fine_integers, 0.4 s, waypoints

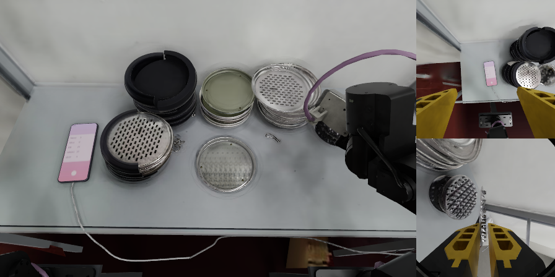R 306 -324 160, 74 -51 -44, 37 -24 90, 10. L 272 348 323, 47 -1 -88, -3 -100 -1, 94. Camera 34 -3 541, 49 0 -87, 1 -100 1
30554,-32407,16009,18340,9724,5955,1044,27239,34806,32302,30438,-500,7667,9440

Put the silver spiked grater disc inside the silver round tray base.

21376,-24387,18359,17463,12151,7553,0,27238,34800,32316,30433,-503,7672,9440
